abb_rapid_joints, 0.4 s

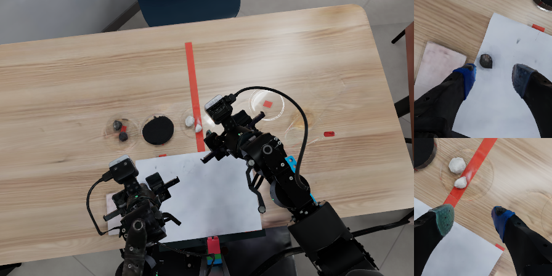R joints 13 12 -27 84 13 6 -53, 336 -35 91, 51 31 -80, 54 -84 2, 39. L joints 17 -2 12 108 1 34 62, 222 154 72, 42 18 -89, 38 -92 -1, 38. Camera 150 15 748, 24 -3 -97, -11 -99 0
T_ROB_R: MoveAbsJ [13.0,11.8,-27.3,84.3,13.4,5.5,-52.5], vmax, fine, tool0;
T_ROB_R: g_MoveTo 38.6;
T_ROB_L: MoveAbsJ [17.4,-2.5,11.9,108.3,1.1,33.6,61.9], vmax, fine, tool0;
T_ROB_L: g_MoveTo 37.9;

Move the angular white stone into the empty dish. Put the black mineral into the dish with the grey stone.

T_ROB_R: MoveAbsJ [22.7,6.1,-31.0,70.2,13.5,9.7,-56.0], vmax, fine, tool0;
T_ROB_R: g_MoveTo 39.7;
T_ROB_L: MoveAbsJ [21.8,-0.6,12.7,108.3,1.5,36.0,57.1], vmax, fine, tool0;
T_ROB_L: g_MoveTo 37.5;
